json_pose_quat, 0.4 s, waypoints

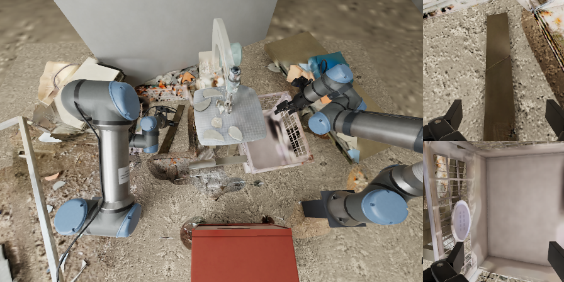R 461 -308 383, 5 34 -94, 16 -93 -33, 87. L 573 334 121, 51 -14 -85, -28 -96 -1, 87. Camera 1 74 1143, 38 -2 -92, -3 -100 1
{"right": {"position": [0.461, -0.308, 0.383], "rotation": [0.170, -0.982, -0.076, -0.036], "gripper": 0.087}, "left": {"position": [0.573, 0.334, 0.121], "rotation": [0.036, 0.952, -0.137, 0.272], "gripper": 0.087}}

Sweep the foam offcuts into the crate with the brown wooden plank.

{"left": {"position": [0.554, 0.339, 0.081], "rotation": [0.036, 0.952, -0.138, 0.270], "gripper": 0.088}}
